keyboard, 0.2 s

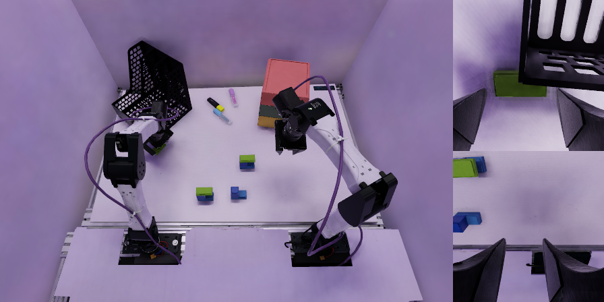R 187 737 446, 0 95 32, 100 0 0, 43. L -326 929 592, -41 87 26, 55 2 83, 82. Camera 952, -2 86 52, 100 2 0

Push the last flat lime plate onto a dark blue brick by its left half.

-
